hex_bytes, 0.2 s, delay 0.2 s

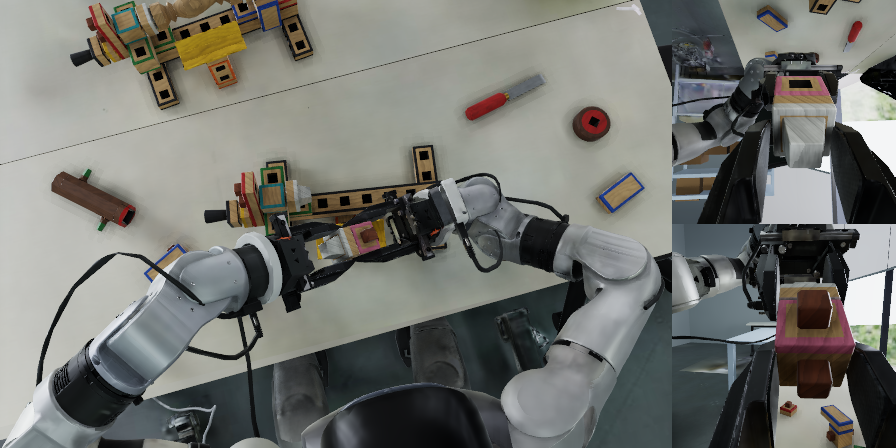R 23 613 85, -86 -39 -32, -34 -1 94, 31. L 1 590 76, 74 61 29, -35 -2 94, 31. Camera 834, 0 99 17, 100 0 0

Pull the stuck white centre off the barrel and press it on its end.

7FB7FA7FE800800800FFF80B8137E87D98077DCFFF
